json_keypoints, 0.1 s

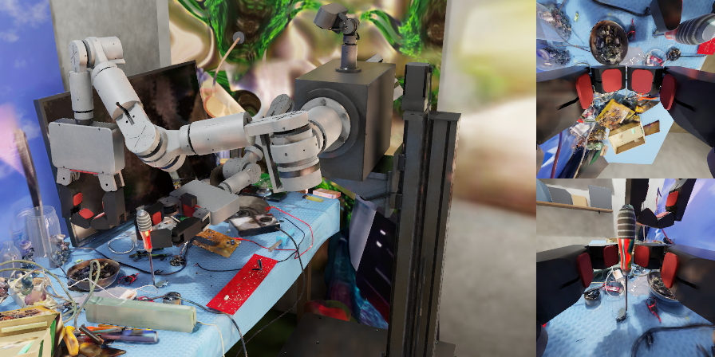R 431 336 164, 28 95 -11, 96 -27 6, 3. L 525 410 191, 0 0 -100, -100 0 0, 0. Camera -420 1593 866, 35 -87 -34, -93 -37 0
{"right": {"points": [397.3, 221.5, 176.9, 419.5, 339.1, 162.9, 441.6, 332.9, 164.3]}, "left": {"points": [524.8, 410.0, 311.1, 515.0, 410.2, 191.1, 535.0, 410.1, 191.1]}}

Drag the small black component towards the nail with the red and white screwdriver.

{"right": {"points": [393.9, 219.8, 176.8, 417.9, 337.0, 162.8, 437.1, 331.5, 164.2]}, "left": {"points": [524.9, 410.0, 311.3, 515.2, 410.2, 191.3, 535.2, 410.1, 191.3]}}
